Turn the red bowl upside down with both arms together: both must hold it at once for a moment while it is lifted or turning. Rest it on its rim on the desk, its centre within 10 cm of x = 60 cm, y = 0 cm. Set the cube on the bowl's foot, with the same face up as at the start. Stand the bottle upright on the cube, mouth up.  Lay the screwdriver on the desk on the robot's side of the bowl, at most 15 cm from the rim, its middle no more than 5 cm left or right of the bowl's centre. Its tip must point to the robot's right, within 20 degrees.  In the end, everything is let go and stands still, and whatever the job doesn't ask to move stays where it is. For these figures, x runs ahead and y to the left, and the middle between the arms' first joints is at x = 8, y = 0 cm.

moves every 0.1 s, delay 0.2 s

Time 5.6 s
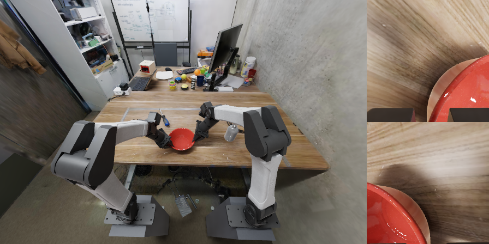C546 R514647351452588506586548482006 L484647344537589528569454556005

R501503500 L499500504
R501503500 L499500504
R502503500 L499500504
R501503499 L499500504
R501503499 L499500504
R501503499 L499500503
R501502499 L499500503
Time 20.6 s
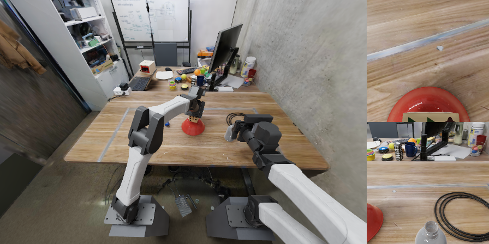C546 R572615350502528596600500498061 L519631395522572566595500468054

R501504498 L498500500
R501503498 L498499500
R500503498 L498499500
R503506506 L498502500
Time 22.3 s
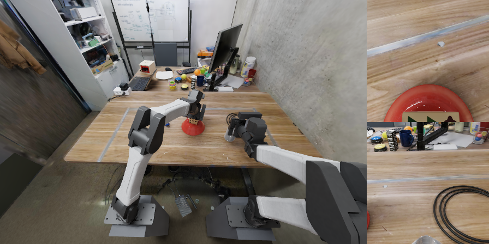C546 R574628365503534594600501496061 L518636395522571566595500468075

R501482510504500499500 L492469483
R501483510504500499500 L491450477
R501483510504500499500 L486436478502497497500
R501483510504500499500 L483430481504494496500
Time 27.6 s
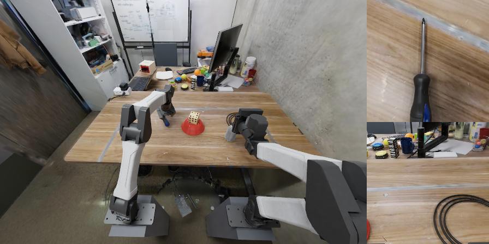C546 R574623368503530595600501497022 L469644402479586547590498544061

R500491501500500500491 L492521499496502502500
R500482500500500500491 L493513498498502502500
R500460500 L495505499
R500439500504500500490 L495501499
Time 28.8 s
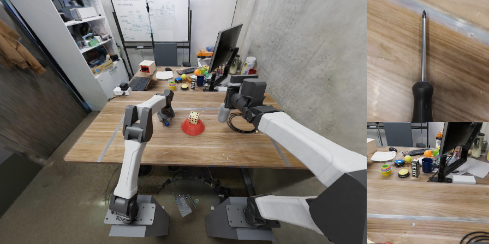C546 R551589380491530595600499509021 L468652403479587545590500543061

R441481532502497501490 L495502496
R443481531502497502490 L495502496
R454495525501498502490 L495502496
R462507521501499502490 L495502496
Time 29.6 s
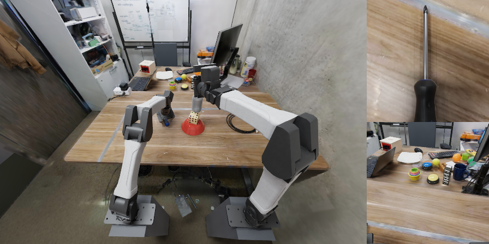C546 R519588398482530594598499519021 L467654403479587544591501542061

R500516496 L497496500
R500515496 L497496500
R500515496 L497496500
R500515496 L497496500
R499514496 L497496500
R499514496 L497496500
R500514496 L497496500
R499514496 L497496500
R499514496 L497496500
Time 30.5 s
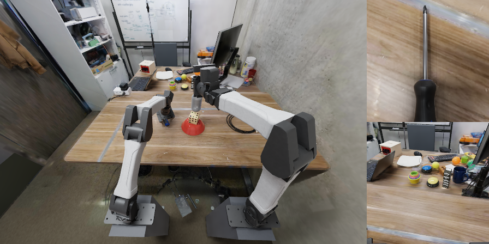C546 R519587398482528594598499519021 L467654403479587544591501542061

R499514496 L497496500
R499514496 L498496500
R499514496 L498496500
R499511496 L497496500
R499504497 L497496500
L498496500
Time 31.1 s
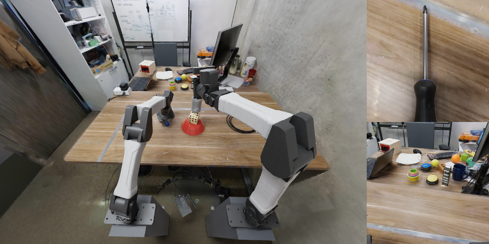C546 R519591397483530594598500518021 L467654403479587544591501542061

R500498499 L497496500
R501498500 L498496500
R500498499 L497496500
R500498499 L497496500
R500498499 L497496500
R500498499 L497496500
R500498499 L498496500
R500498499 L498496500
R500498499 L498496500
R500498500 L498496500
R501497500 L498496500
R497500496 L498497500500499501480
R493503493 L498497500500499501480
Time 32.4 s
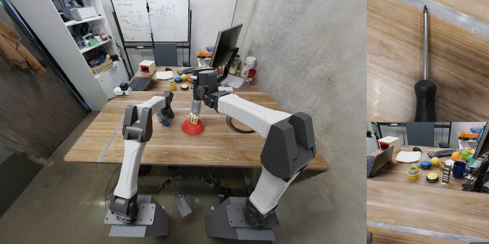C546 R519592397483531594598500518021 L467654403479587544591501542061

R493506492 L498497500500500500475
R495505494 L500497501500500500489
R500502497 L502498501500500500483
R502502498 L504498501501501500485
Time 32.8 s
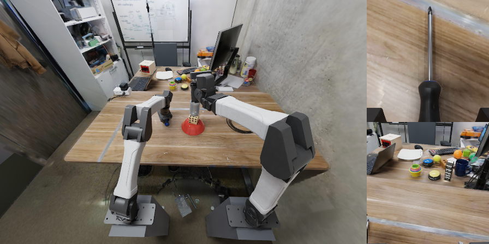C546 R517595396483531593598499519021 L465654402478587544590501543032

R502502497500500500515 L504498501501501500485
R502502497499500500515 L504498501501501500486
R502502497499500499531 L504488501
R501499498500500500516 L504478501
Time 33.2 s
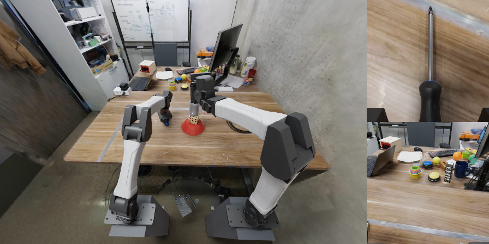C546 R517596396483530594598500518039 L465654402478587544590502543031

R501499498500500500514 L501463488501508500490
R501498498 L499448479503515499490
R503494490 L496446461505527498490
R504491481 L494451450506535496490
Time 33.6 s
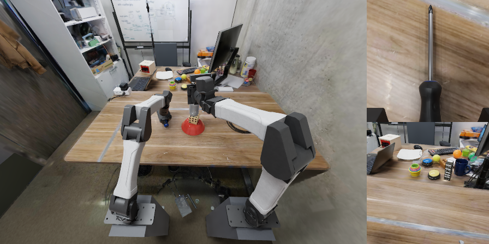C546 R517597395483531594598499518058 L464652398478589540592505540030

R507484465 L493466438503541497490
R509475454 L494479434501545498490
R522472448502503501500 L501487438500547499490
R533475449502505501500 L508488444501549498490
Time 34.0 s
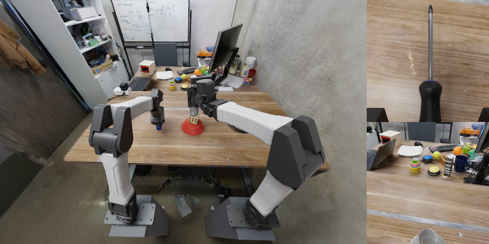C546 R518596386483532593598499519060 L458639377495588548600502506030

R548485458501509501500 L519488457503549497490
R556493467500511500500 L526489464503549496490
R549500478499510500500 L536492473503549497490
R542502486499510499500 L543496477502548497490
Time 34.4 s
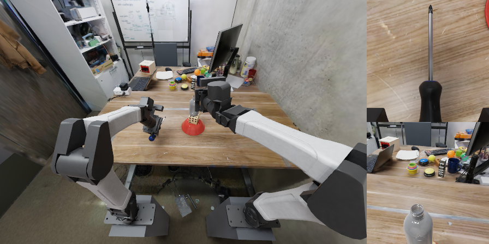C546 R529589370487529595599500514060 L459637358517589543593500462030

R524502493499506499500 L556499486503548496490
R514503496499503499500 L565500491502548496490
R509502499 L572503499501548496490
R508502499 L577506509501547496490
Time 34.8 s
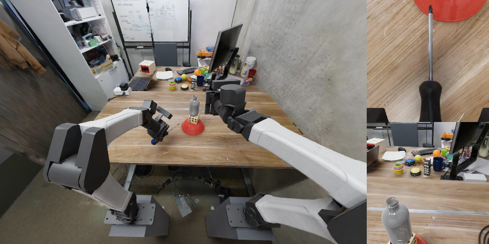C546 R537589367493529596600500507060 L472637351535588530566499425030

R508500499 L579507516502544496490
R508500499 L578506515503542495490
R507500499 L568512513503536495490
R507499499 L558519511502531496490
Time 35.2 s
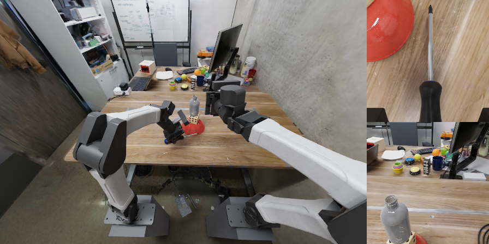C546 R537589367493529595600499507060 L491641352544589512531497405030

R507499499 L538523507501521497490
R507499499 L525524504501512497490
R507499500 L517517504501507496490
R507499499 L514515500499504497490
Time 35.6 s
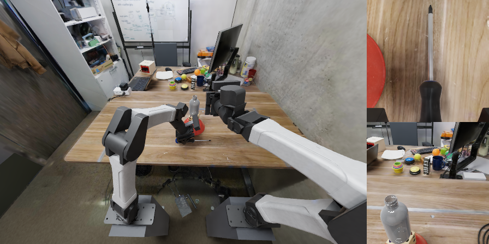C546 R537590367493529595600499507060 L504648354547588500504497400030

R507499499 L511519494496503499490
R506499499 L510521493496503499490
R506500499 L509521493496503499490
R505501500 L510520494496503499490
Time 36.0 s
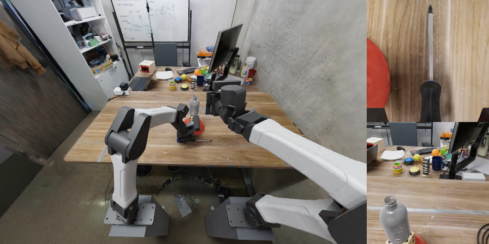C546 R538589367494529596600499507060 L506650356549587501502501400030

R505501500 L510516494497502499514
R505501499 L510513494497502499511
R505501499 L510510494497502499528
R505501500 L510509494497502499515
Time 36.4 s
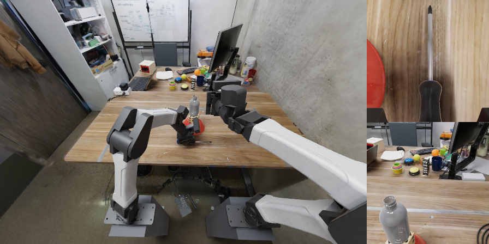C546 R538589367494529596600499507060 L506653355549587501501500400045

R505501500 L510510494496502499509
R505500499 L510510494496502499500
R505500499 L508502494496502499500
R505500500 L506493494497502499500
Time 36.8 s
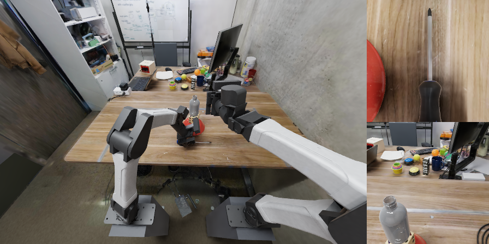C546 R538589367494529596600499507060 L506653355549587501501501400059

R505500500 L502476496497502499500
R505500499 L502459501500502498500
R505501500 L496443506503500495500
R505500500 L488434509507497494500
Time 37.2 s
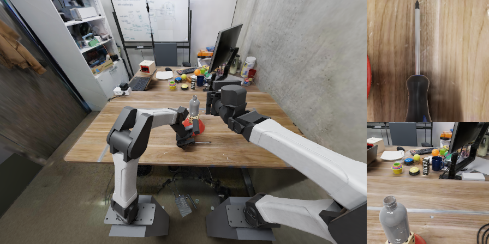C546 R538589367494529596600499507060 L503653351546589494501493400059

R505500500 L470441504507492494500
R505500499 L457453498506489495500
R505500500 L452467490503488497500
R505500500 L452478483500489498500
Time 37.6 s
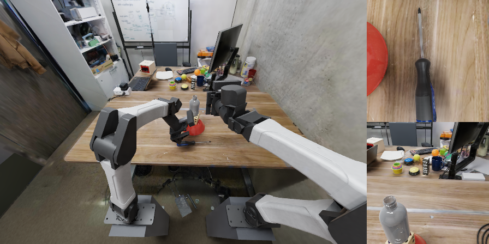C546 R538589367494529596600499507060 L492634352549587503509498400059

R505500500 L468485487499493498500
R505500500 L479488491500496498500
R505500499 L494492496
R503500499 L502496496
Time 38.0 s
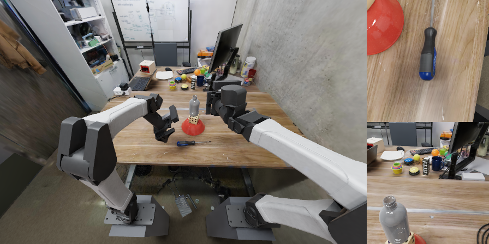C546 R538589367494529596600499506060 L477628348548588509521498402059

L506497497
L506497498
L506496498
L506496498
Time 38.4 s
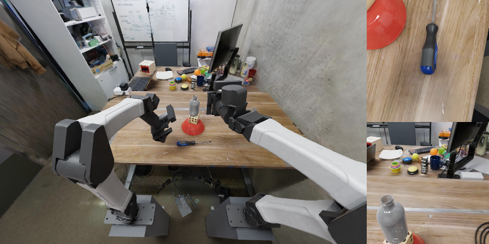C546 R539589367495529595600499506060 L475628347548587509522498403059

L506496498
L506496498
L506496498
L506496499
L505497500
L503497501
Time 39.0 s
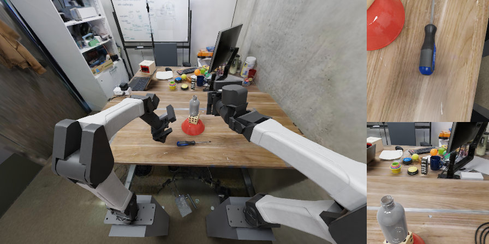C546 R539589366495529595600499506060 L475627347549587509522497402059

L503497501
L502497501
L502497501
L502497501
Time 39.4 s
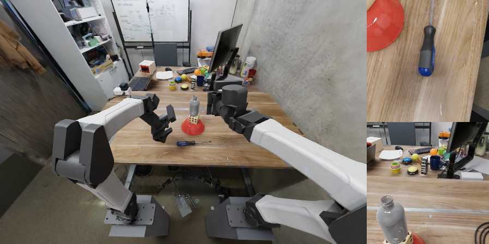C546 R539589366495529595600499506060 L476627347549587508522497402059

L502497501
L502497501
L502497502
L502498502
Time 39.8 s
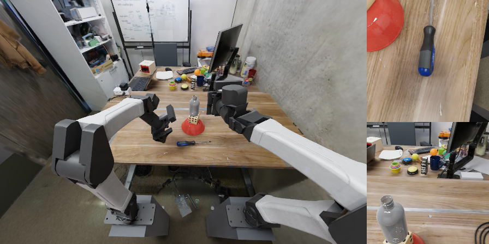C546 R539589366495529595600499506060 L476627347549587508522497402059

L502498502
L501498502
L501498502
L501498502
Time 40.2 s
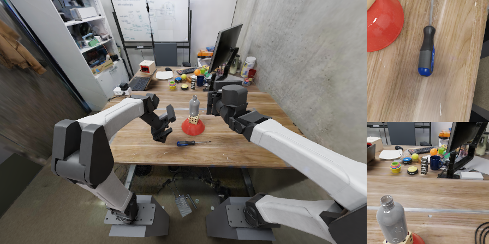C546 R539589366495529595600499506060 L476627347549587508522497402059

L502498502
L502498502
L501498502
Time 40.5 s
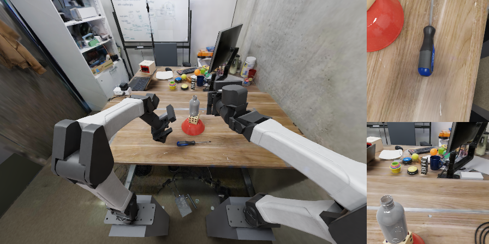C546 R539589366495529595600499506060 L476627347549587508522497402059

L501498502
L501498502
L501498502
L501498502
L501498502
L501498502
L501498502
L501498502
done
